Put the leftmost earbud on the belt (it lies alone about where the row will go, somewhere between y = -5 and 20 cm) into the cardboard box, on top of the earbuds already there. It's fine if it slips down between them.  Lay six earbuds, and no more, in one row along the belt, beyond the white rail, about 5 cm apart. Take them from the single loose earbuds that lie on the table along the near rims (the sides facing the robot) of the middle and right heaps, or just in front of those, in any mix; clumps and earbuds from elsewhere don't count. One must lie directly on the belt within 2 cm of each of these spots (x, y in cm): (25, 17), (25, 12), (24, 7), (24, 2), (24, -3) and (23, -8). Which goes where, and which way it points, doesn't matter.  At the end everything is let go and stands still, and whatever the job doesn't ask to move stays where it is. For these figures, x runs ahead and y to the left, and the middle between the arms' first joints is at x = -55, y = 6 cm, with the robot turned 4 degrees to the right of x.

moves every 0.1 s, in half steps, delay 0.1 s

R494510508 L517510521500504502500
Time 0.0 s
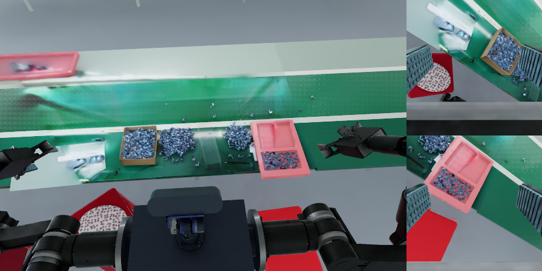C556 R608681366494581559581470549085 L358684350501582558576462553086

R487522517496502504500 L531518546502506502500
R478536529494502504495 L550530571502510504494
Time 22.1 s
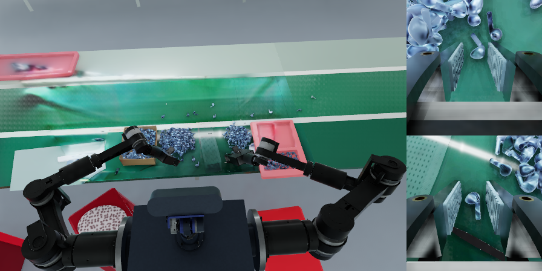C556 R529781407475580555591500542027 L458782399526591532578500437027

R500500498500500500493 L500500500500500500495
R500500500500500500493 L500500500500500500493
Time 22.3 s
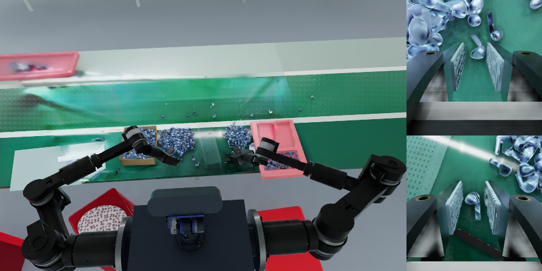C556 R529781407475580555591500542021 L458782399526591532578500437022

R500498500500500500493 L500500500500500500493
R500500500500500500495 L500500500500500500495
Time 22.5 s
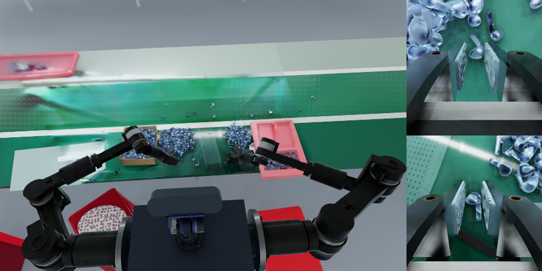C556 R529781407475580555591500542017 L458782399526591532578500437018

R500500500500500500494 L500500500500500500494
R500500498500500500495 L500500500500500500495
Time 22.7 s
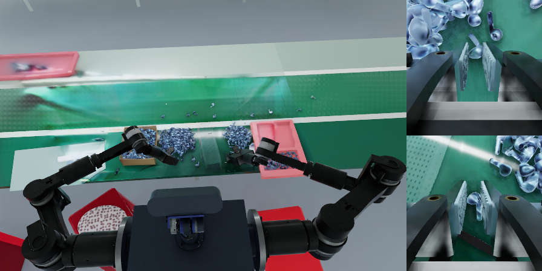C556 R529781407475580555591500542015 L458782399526591532578500437015

R500500500500500500495 L500500500500500500495
R500476496500500500507 L500476496500500500507
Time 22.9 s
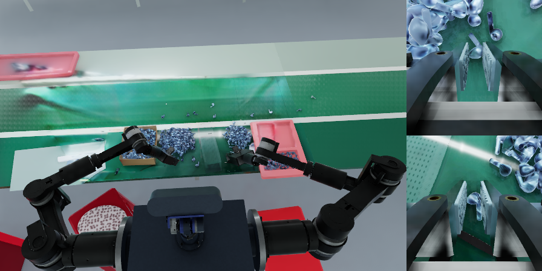C556 R529781407475580555591500542015 L458782399526591532578500437015

R500450492 L500450492
R489432521 L500418508502498500500
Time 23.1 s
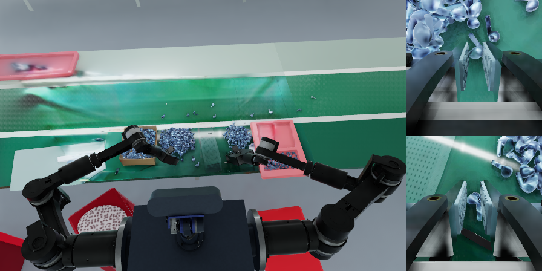C556 R528778406474580554591500542015 L459779399527591532578500437015

R479420551504500502500 L497396524502494500500
R461448586506500504500 L488426571506484500500
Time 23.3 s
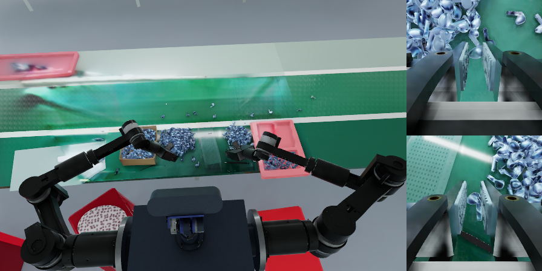C556 R527770409474580555591500542015 L458769400526591533578500438015

R447484611506500502500 L481462613510474499500
R441496615508500502500 L480484625512472497500
